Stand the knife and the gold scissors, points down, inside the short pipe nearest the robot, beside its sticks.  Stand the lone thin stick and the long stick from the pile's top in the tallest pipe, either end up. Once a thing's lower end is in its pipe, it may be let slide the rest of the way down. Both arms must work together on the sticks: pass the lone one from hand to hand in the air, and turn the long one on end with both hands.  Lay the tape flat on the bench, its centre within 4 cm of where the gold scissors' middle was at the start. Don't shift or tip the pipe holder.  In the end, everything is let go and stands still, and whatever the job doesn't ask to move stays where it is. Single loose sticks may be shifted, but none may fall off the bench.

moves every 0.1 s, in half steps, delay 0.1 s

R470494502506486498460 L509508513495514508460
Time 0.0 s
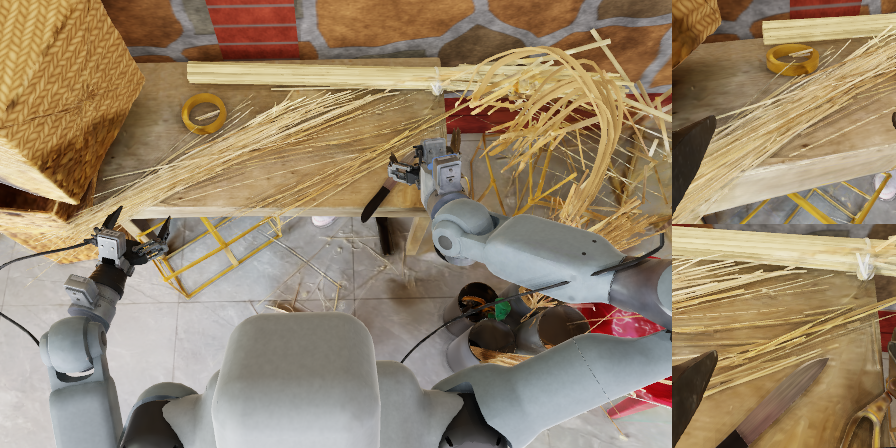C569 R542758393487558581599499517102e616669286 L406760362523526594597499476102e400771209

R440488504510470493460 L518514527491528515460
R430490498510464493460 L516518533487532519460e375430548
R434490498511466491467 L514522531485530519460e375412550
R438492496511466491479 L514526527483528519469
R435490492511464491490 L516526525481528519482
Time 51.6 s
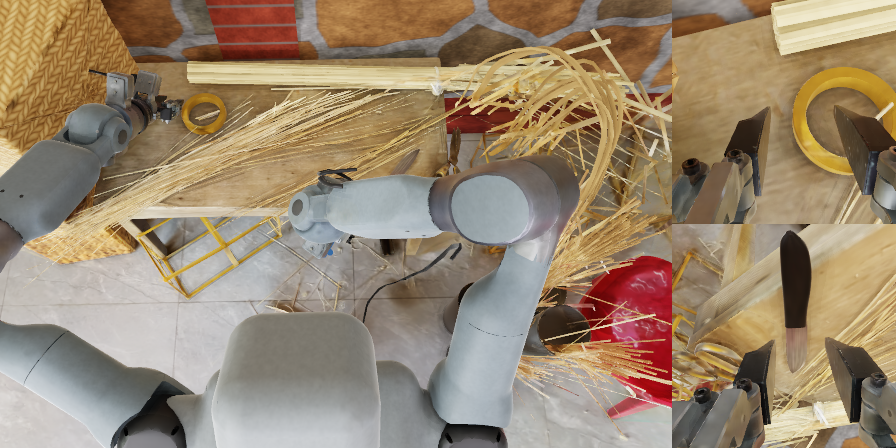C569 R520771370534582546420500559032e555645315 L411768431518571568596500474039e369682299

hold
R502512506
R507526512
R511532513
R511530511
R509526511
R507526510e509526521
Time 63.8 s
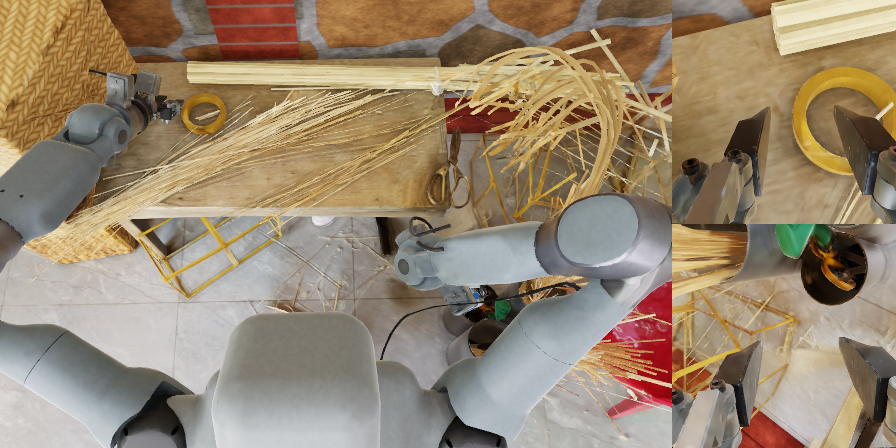C569 R573787332545588517420548465050e586647301 L411768431518571568596500474039e369682299

R478462562527512520500
R480462561527512520500
R482462559527512518500
R484464557525512518500e524498464
R485470555521512519500
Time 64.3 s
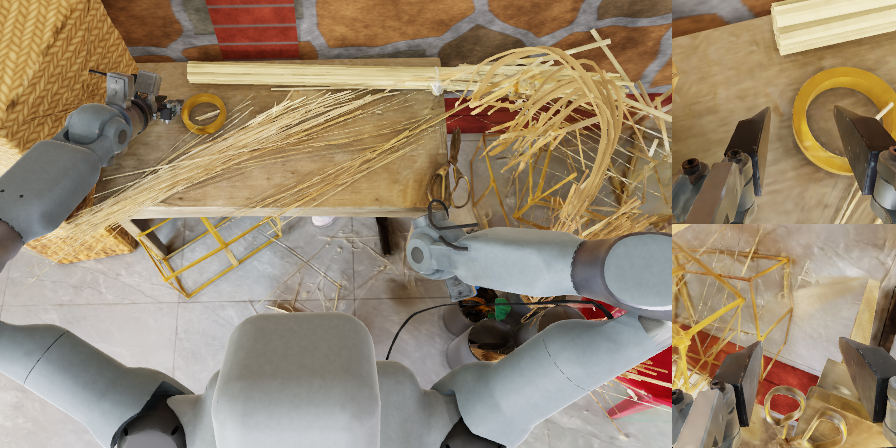C569 R566777348531588536408538487050e596646289 L411768431518571568596500474039e369682299

R489474555521512519500
R491480553519512517500
R493486547515512517500
R495490544515510517500
R497492542513508515500
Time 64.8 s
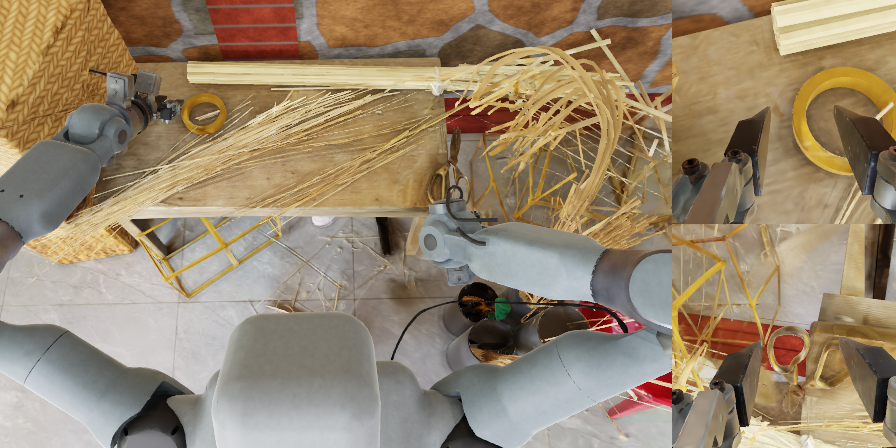C569 R564773359523586546403525500050e601648284 L411768431518571568596500474039e369682299

R498494536511508513500
R500496536511508513500
R502500530509508511500
R502500528509508509500e506508502
R500498526507506510500
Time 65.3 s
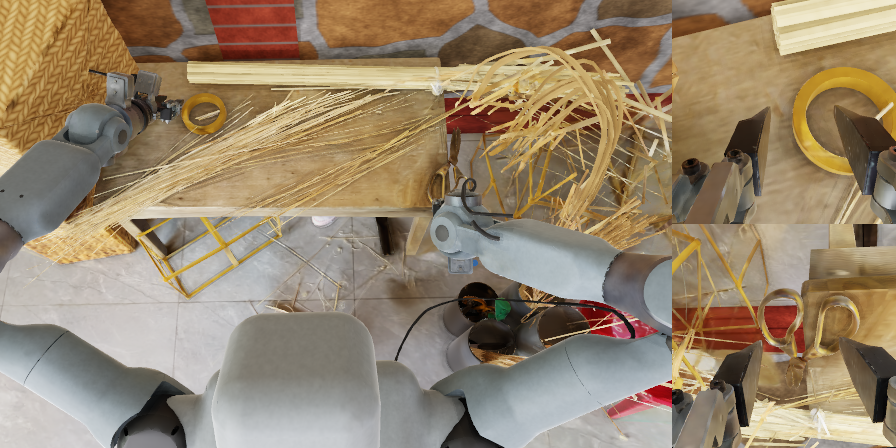C569 R564772368516583553401514509050e606653283 L411768431518571568596500474039e369682299

R502498524507504510500
R503498522506504508500
R503500518504504508500
R501500518504504506500
R503500518506504506500
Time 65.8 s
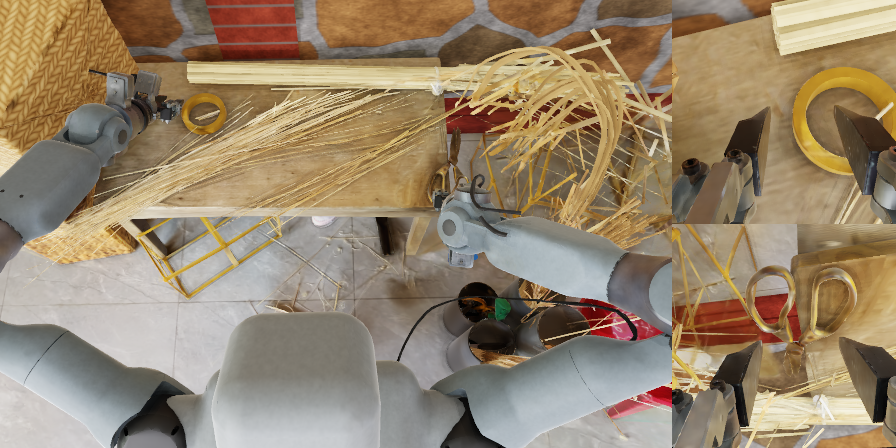C569 R564772373512582556401506513050e608655283 L411768431518571568596500474039e369682299

R501500514504504506500
R503500512502504506500
R501500514504502504500
R501498514504502504500
R500500506
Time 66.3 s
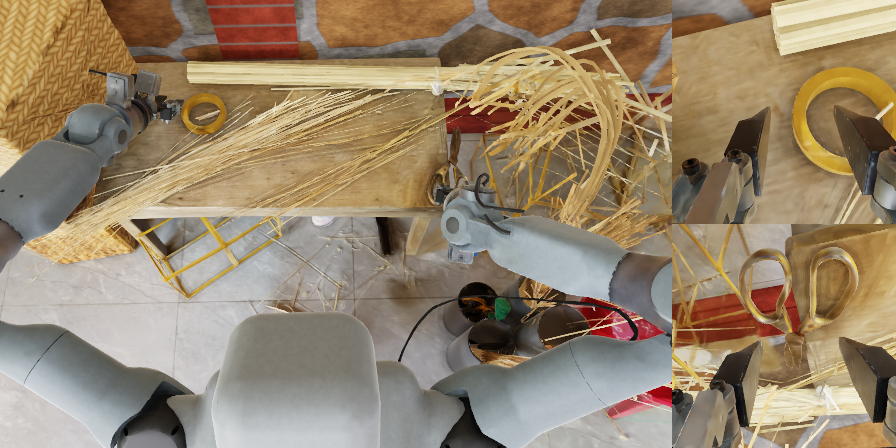C569 R564772376511580559401501516050e609657283 L411768431518571568596500474039e369682299

R500500504
hold
hold
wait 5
R503510510 L502514504
R503522520 L503526510
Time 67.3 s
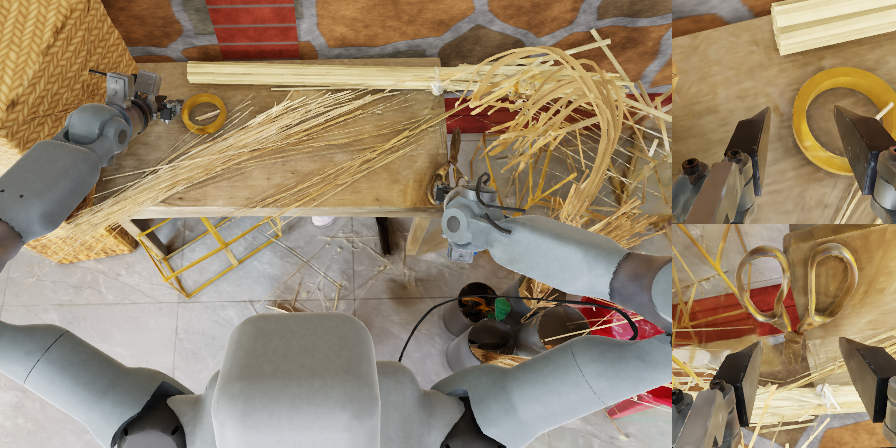C569 R564772377510580559401500516050e610658284 L411768431518571568596500474039e370682300

R506526524500502500500 L505534510
R503524522 L503532510
R503522518 L502530508
R503522516500502498500 L502526508
R503522512 L502524506
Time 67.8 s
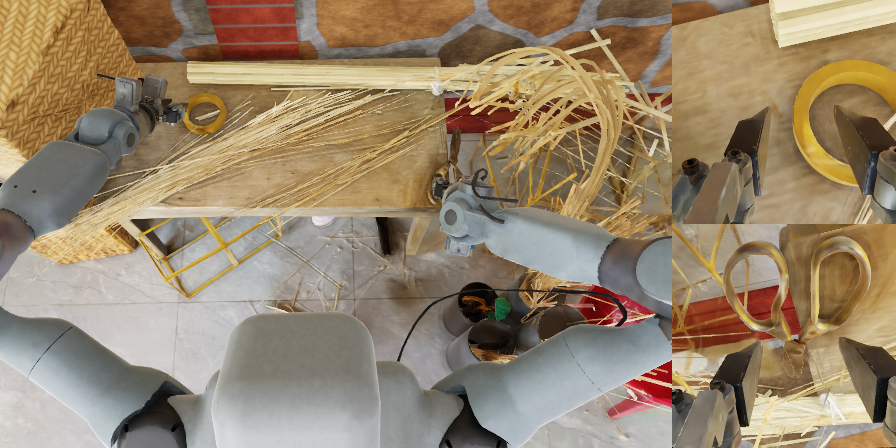C569 R565778382510580559402500518050e608660290 L412776433518571568596500474039e371684304

R503522510 L504522506
R502520506 L502522506
R500516506 L502520504
R500514504 L502518504
R500514504 L502516502
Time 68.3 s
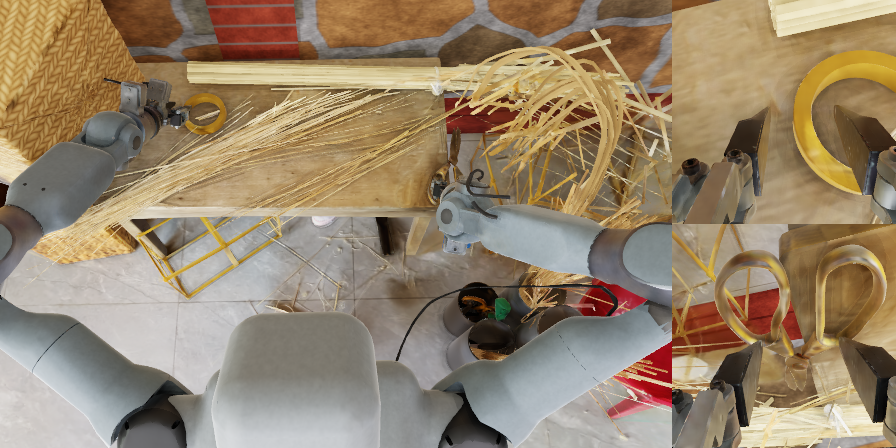C569 R565783384511580559402500519050e606662295 L413781435518571568596500474039e373686306

R500512504 L502514502
R500512504 L500514502
R500510504 L502512502
R500510502 L502512502
R500506502 L502510502
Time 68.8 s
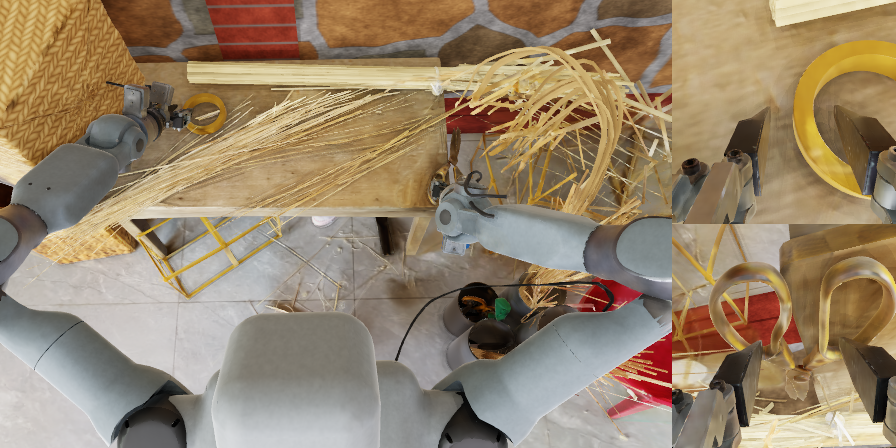C569 R565786385511580559402500519050e606663297 L413784435518571568596500474039e374687308

L502510502
L500506500
hold
hold
hold
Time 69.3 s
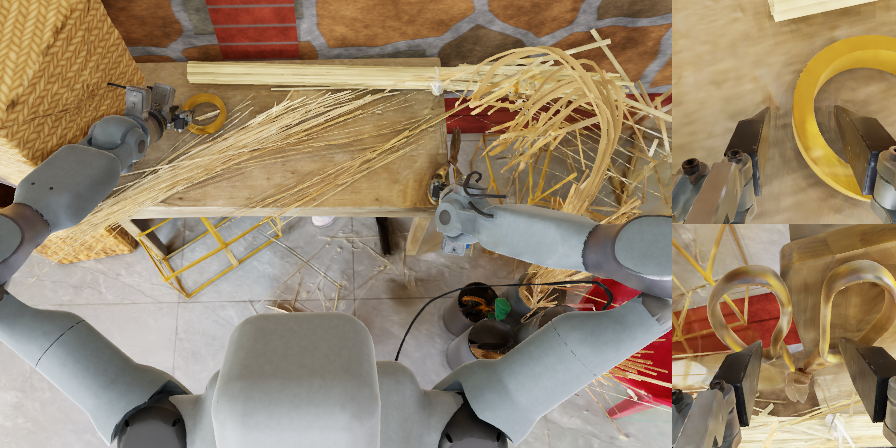C569 R565787385511580559402500519050e606663298 L413786435518571568596500474039e374688309

R500500500500500500460 L500500500500498500460
R500500500500500500460 L500500500500498500460
R500500500500500500461 L502500500500500500473
R498500498500500500467 L500502498500500500488
R500500498500500500467 L500502500500500500488
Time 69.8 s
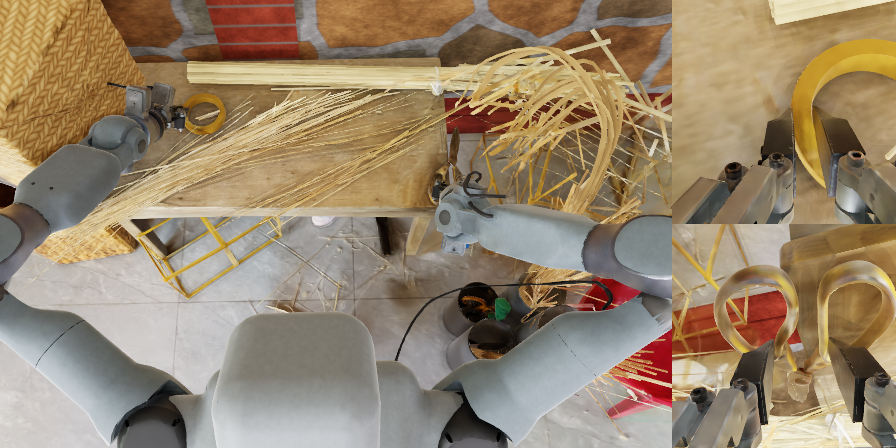C569 R565787385511580559402500518035e606663297 L413785436518571568597500474012e374688308

R500500500500500500467 L500502500500500500488
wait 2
R498464492 L504462494
R497430484 L509422489
R495406488 L516390493
R495404490 L518386495
R498442496 L510432497
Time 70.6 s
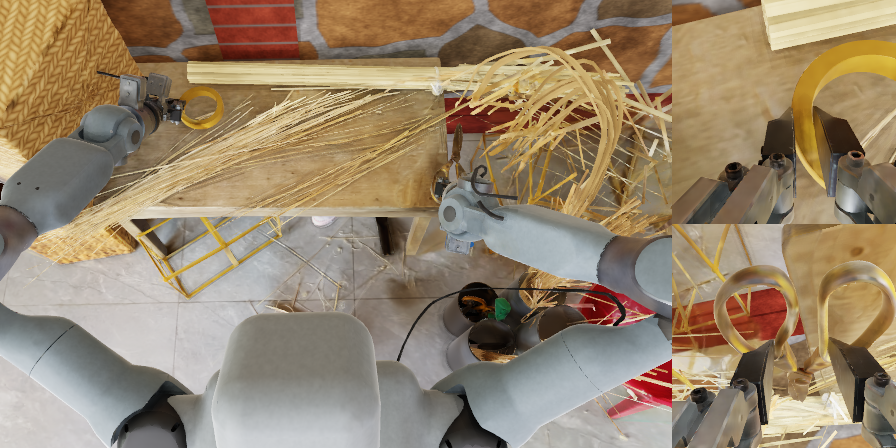C569 R564772381511581558402501518035e607658289 L415769433518572567597500474012e372683304

R500476504e495486486 L504472504
R502496502e494492498
R500492504
R500492506
R500494506
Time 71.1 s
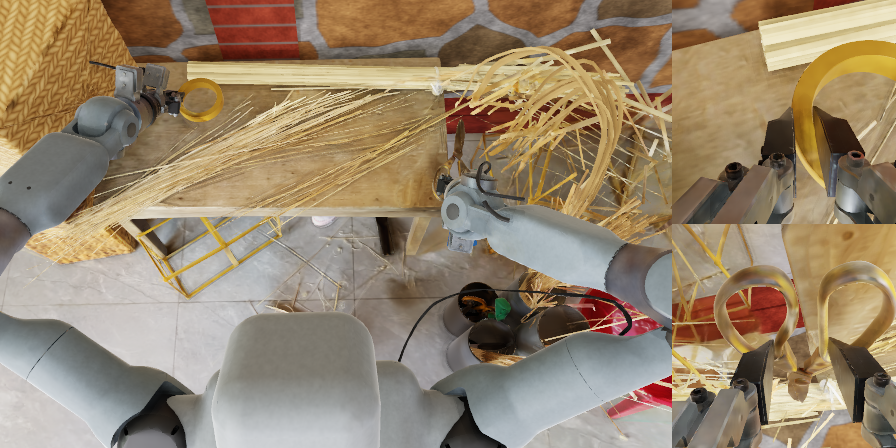C569 R564770380511580559402500518035e608656285 L416766433518571568597500474012e372681302

R500494506
R500496504
R500496504
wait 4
R498492472492488493490 L528496492500504498490
R498484442483476483490 L555494486498508498490
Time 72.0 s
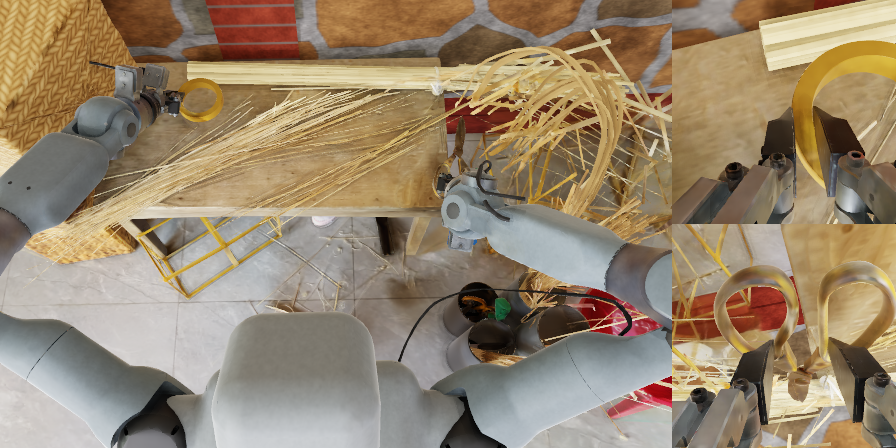C569 R565769380511580558401501517035e607655284 L416766433518571568597500474012e372680302

R500478430483476483490 L575492483496512498490
R504478430483478483490 L579490485498512498490
R506478432483482485490 L577492487498512498490
R508478431483484487490 L575496485498512500490e525478518
R510478429483488489490 L577496487498512500490e529476522
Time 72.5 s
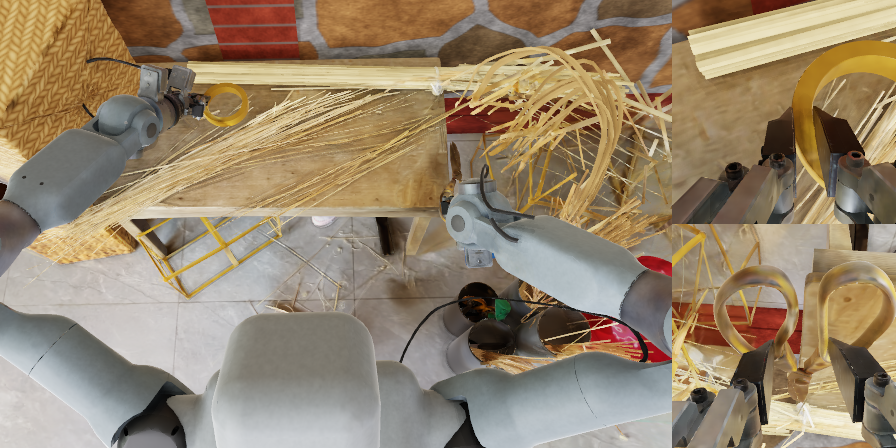C569 R565763364512587547401516496035e606649271 L433765429525572564594498466012e375678305

R512478429485490489490e478468443 L575498487498512502490
R512480431485490489490e470464444 L573500489498512500490
R512482429485492491490 L575500489500510500490
R513484427483494491490 L575502489500510500490
R513486427483494491490e463468446 L577504487498512502490
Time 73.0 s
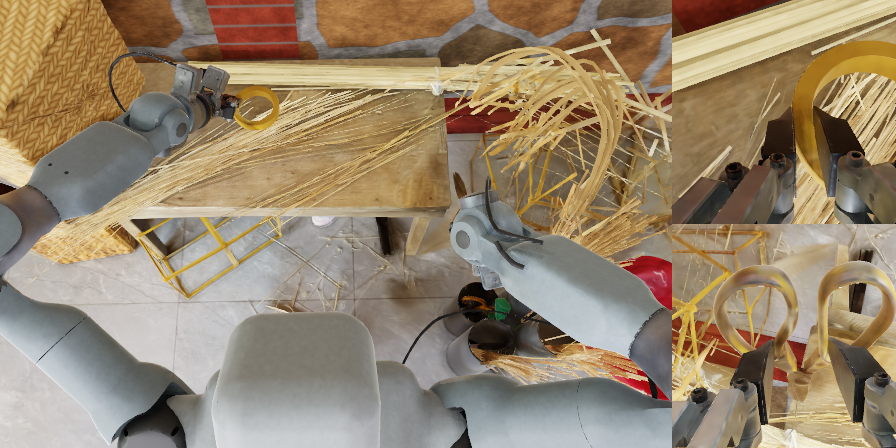C569 R568757344517592535404524483035e601642256 L452764426531573561590498457012e382674311

R514492429483496491490e455464451 L575504489498510502490
R515496427481498491490 L575504489500510500490
R513508425480498493490 L575504489500510500490
R511516425478498495490e408446476 L575506489500510500490e542488525
R509530427476498498490e382432497 L577504489500510500490e542488525
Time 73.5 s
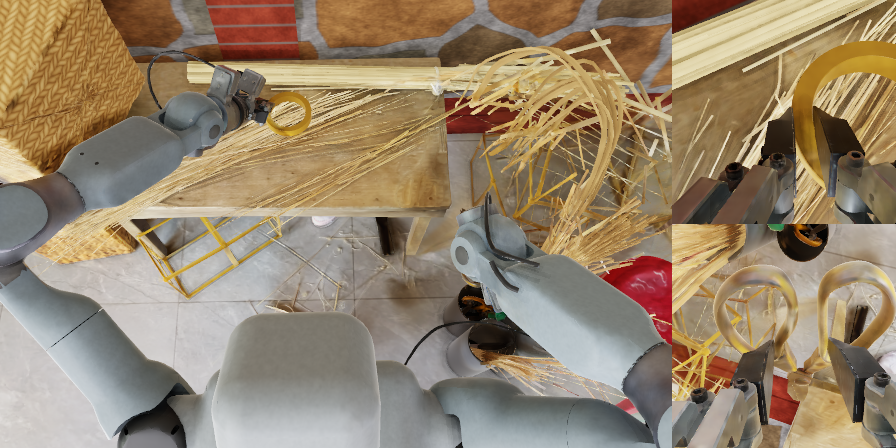C569 R570757328521595522406526476035e593636248 L469765424535573558587498451012e389673316

R518536431474500496490 L571504489500510502490
R512546433472498498490 L571504489500508500490
R512550433470496498490e450478559 L573504489502508500490
R516550435470494496490e456484567 L573504489502510500490
R520548437470494496490 L575504487500510500490
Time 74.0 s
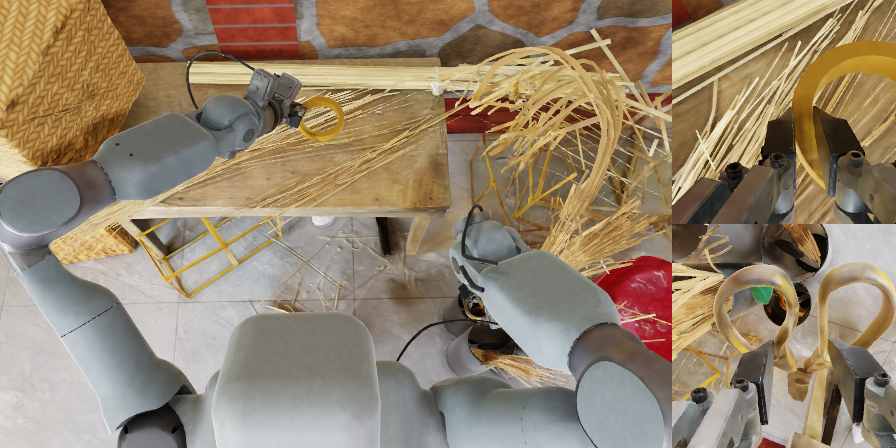C569 R572766313523597501408522467035e573625255 L487766422539573556583499444012e398672322

R520546435470494496490 L575502487500508500490
R524542432470494496490e474502572 L573502489502506500490
R534536434472492494490e470504570 L573502487502506498490
R540532437473492492490 L573504485502508498490
R544528441473490492490 L573504485502508498490
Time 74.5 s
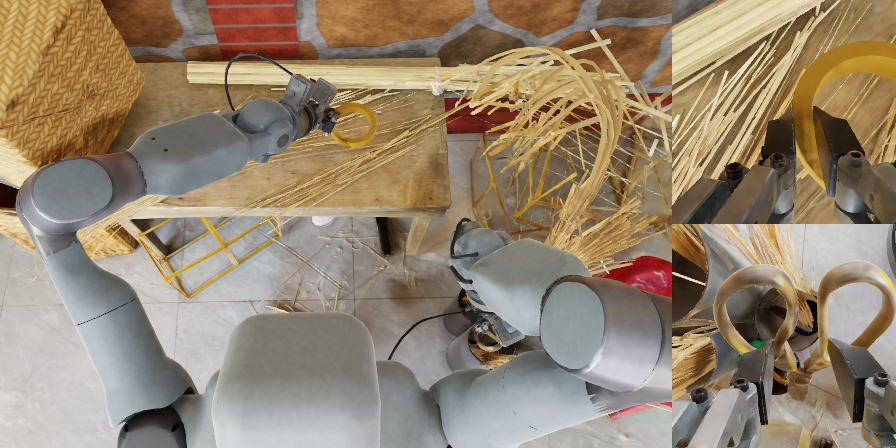C569 R579776299528594481412517455035e567625273 L505766419543573554579499439012e408672327

R547526443473490492490e469514576 L573504485500508500490
R535536456481492491490e453518587 L573504483500506500490
R532542468487492491490 L573502485502506498490e529528520
R517546477490494495490 L573506481502506498490e525534522
R511546485490494495490e485542585 L573508479502506498490
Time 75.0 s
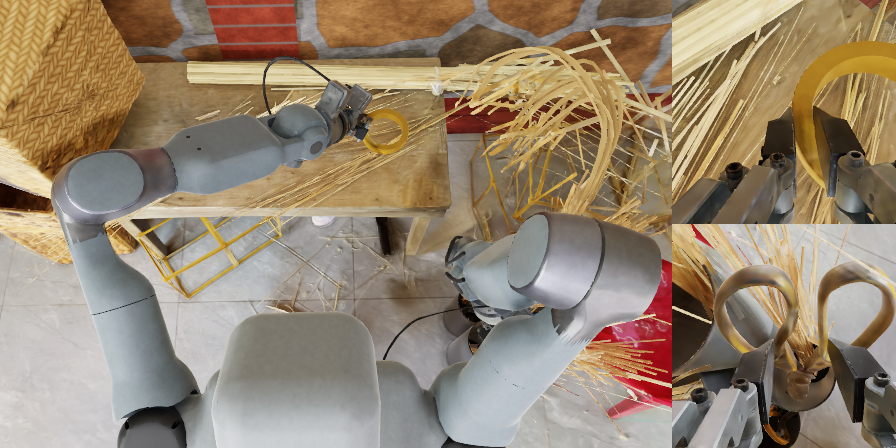C569 R588786290537588470419515444035e562632293 L524767415546571553576499435012e418676332

R504542498490494495490e481544579 L573508477502506498490
R504534504490494493490 L567508482502506498490
R501532508492496495490 L561512482e527536518
R502530506494496494490 L557512482500504500490e523542519
R502526504494496494490 L553514481
